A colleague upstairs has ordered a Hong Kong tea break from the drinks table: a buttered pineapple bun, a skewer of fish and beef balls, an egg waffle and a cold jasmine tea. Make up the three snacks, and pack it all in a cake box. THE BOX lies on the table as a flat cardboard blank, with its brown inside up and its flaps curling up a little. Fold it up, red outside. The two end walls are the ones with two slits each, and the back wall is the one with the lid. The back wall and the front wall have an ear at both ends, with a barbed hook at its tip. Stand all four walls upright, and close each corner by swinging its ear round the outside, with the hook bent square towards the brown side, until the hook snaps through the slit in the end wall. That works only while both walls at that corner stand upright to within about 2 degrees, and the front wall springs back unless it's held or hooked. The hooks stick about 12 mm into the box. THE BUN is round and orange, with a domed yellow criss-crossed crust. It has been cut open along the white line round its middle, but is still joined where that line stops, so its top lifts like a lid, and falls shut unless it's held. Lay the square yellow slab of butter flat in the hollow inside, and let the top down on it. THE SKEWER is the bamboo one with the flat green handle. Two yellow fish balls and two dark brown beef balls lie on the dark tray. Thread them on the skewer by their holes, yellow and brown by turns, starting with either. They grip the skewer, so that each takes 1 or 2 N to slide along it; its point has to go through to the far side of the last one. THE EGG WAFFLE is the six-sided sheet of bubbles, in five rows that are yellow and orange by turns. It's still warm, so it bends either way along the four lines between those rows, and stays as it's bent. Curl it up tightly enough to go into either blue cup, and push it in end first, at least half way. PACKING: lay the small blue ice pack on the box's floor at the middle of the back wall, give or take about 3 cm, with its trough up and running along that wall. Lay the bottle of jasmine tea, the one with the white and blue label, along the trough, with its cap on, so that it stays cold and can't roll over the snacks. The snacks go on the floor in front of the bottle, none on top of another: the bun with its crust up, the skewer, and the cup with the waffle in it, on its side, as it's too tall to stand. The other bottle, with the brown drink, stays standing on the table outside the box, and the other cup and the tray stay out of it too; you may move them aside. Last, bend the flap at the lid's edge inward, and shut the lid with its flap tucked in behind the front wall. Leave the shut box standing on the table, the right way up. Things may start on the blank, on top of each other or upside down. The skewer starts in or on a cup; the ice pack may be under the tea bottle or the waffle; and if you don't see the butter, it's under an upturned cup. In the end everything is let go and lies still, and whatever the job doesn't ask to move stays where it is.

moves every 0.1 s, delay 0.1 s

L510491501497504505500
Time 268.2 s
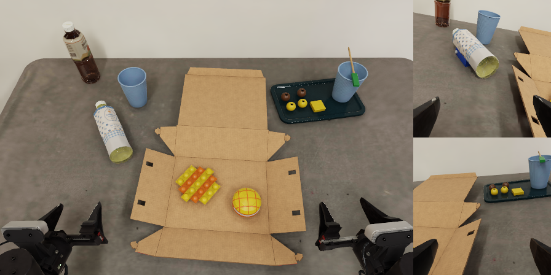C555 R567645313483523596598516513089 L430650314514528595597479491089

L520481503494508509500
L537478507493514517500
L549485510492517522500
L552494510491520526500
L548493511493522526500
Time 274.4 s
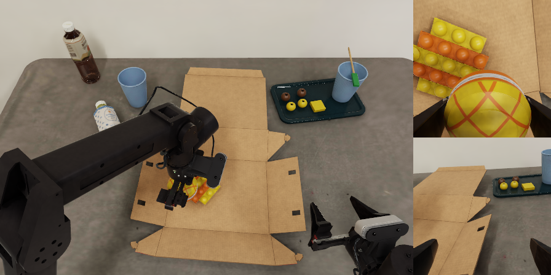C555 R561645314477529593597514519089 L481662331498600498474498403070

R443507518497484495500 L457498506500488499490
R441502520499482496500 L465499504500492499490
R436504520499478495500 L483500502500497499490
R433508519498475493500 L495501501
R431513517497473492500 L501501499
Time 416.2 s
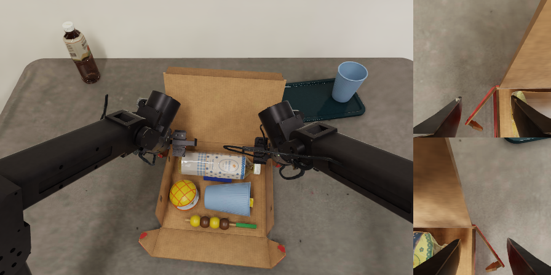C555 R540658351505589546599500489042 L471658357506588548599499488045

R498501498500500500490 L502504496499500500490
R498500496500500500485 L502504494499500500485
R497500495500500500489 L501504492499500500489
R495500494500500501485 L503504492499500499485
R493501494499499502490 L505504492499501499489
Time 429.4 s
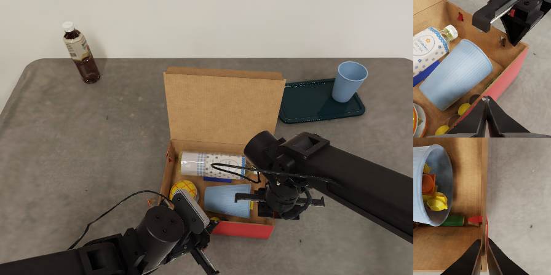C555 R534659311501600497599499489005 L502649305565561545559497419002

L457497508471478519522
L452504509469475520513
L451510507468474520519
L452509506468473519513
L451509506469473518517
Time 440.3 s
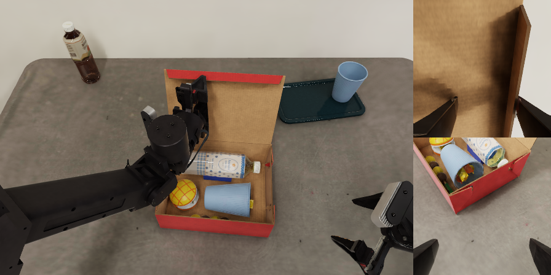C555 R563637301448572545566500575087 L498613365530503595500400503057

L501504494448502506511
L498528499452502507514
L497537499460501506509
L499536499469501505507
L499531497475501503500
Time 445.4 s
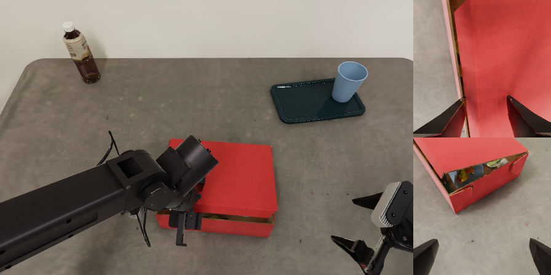C555 R563637301448572545566500575087 L494646313525592529511468594039

L499502500
hold
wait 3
L500502504501500500500
L500504507502500500500
L501504508
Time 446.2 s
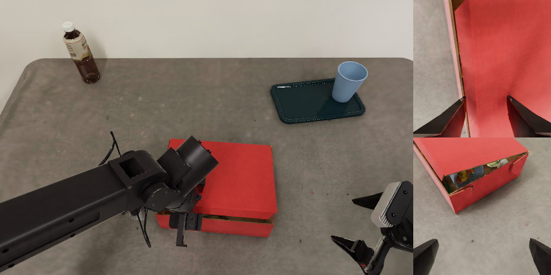C555 R563637301448572545566500575087 L495647313525593528510469595039

L502502510504500500500
L502501511505500500500
L503500513506499500500
L503498513505499499500
L502496513506499499500
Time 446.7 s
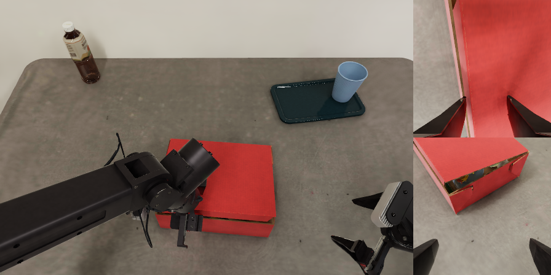C555 R563637301448572545566500575087 L495650313524593526511470595039

L502495512506499499500
L502495512506499499500
L502494512506499499500
L502494512506499499500
L501494511505499499500
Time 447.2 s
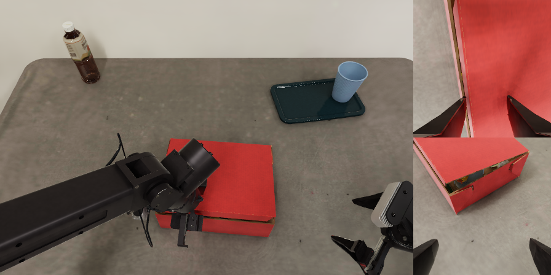C555 R563637301448572545566500575087 L495650313524593527512470595039

L501495510504498499500
L500496507503499500500
L500496504
L500497502
L500498501
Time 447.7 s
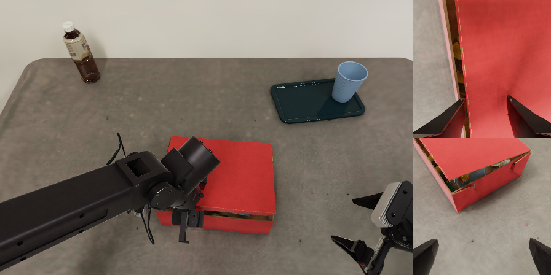C555 R563637301448572545566500575087 L495650316524592530511467594039

hold
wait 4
L500503500502501499500
L499507501505501499500
L499509500506501499500
L499511497505501500500
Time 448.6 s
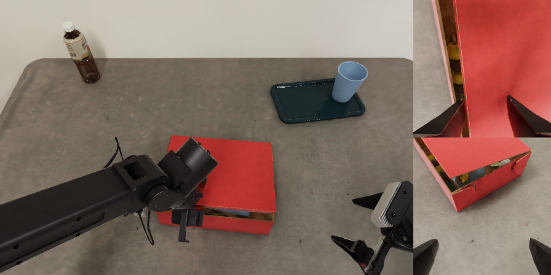C555 R563637301448572545566500575087 L495650317526590535510462592039

L499512495499501501500
L499513495493501502500
L498512493484501503500
L498511490476501503500
L497512484472501503511
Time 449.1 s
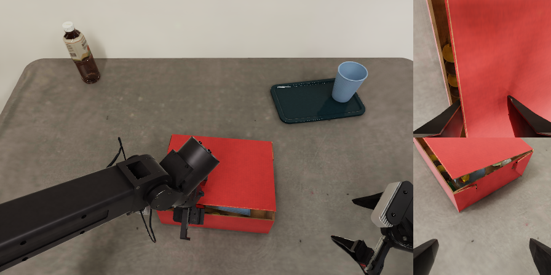C555 R563637301448572545566500575087 L496651319525591532511464593040

L496515478471501503510
L495518478474501504514
L496516480479501503509
L497519483489501502505
L497521485497501501500
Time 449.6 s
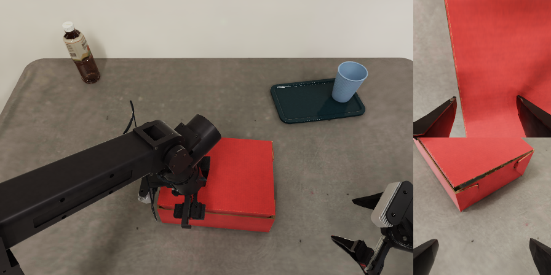C555 R563637301448572545566500575087 L496654317524597506511491599057

L497518487499501501500
L497514488498501502500
L497512488496501502500
L497512487495501502500
L497511487494500502500
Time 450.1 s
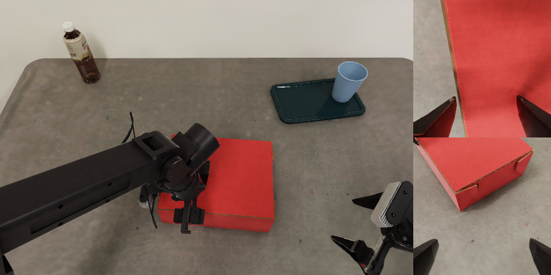C555 R563637301448572545566500575087 L496656317525596511511486598057

L497511487494500503500
L497504487494501503500
L496497487494501503500
L495480484494501502511
L495464482495500500511
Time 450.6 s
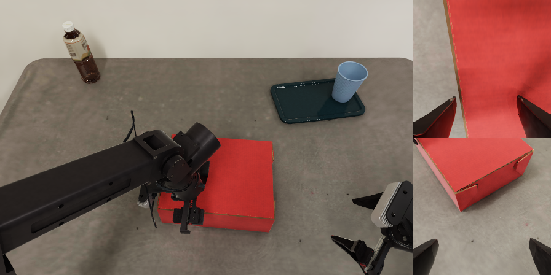C555 R563637301448572545566500575087 L495655317522597510512487598060

L484461480495500500516
L471468478494501501511
L460474477494501501516
L458475477494502500511
L475486480494502500506
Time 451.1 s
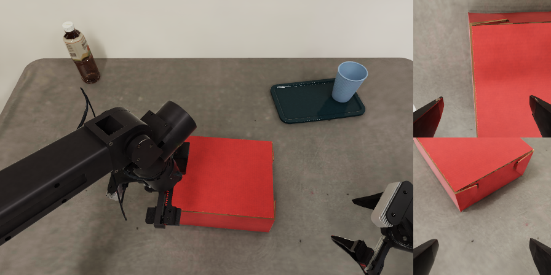C555 R563637301448572545566500575087 L484637314522597512510486598085

L491499483493502500500
L501504486494502499500
L502503487494502499500
L502503488494502499500
L502502488495502499500
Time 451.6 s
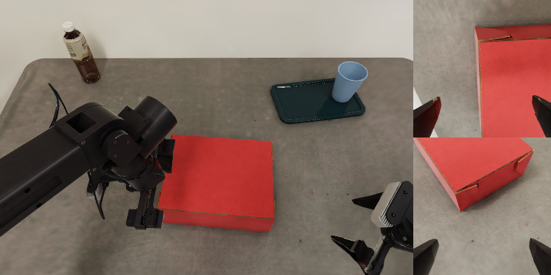C555 R563637301448572545566500575087 L479635312522597510511487599088

L502502491496501499500
L501502494
L500501497
hold
hold
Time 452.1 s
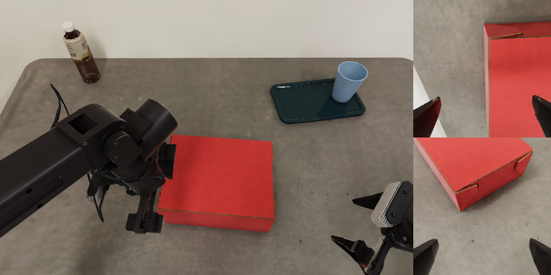C555 R563637301448572545566500575087 L479636310522597506512491599088

hold
hold
hold
hold
hold
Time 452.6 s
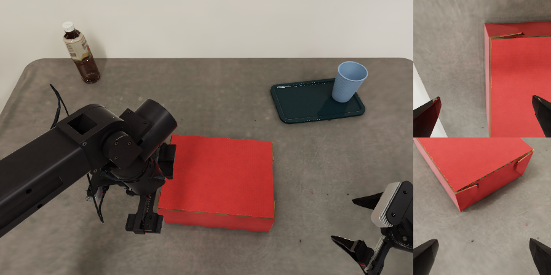C555 R563637301448572545566500575087 L479636309523597506512492599088

hold
hold
hold
hold
hold
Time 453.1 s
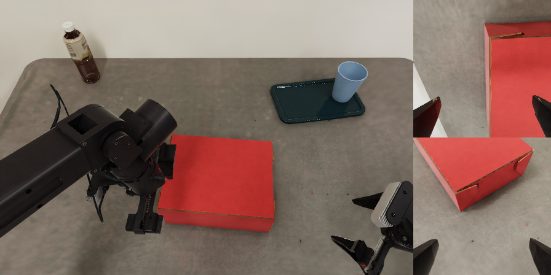C555 R563637301448572545566500575087 L479636309523597506512492599088

hold
hold
hold
hold
hold
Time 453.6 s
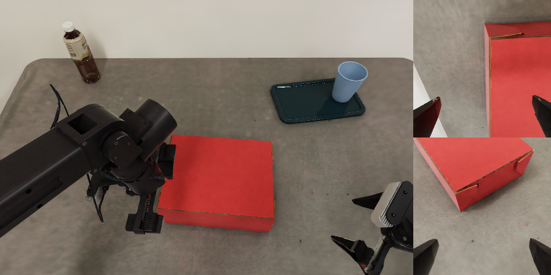C555 R563637301448572545566500575087 L479636309523597506512492599088

done
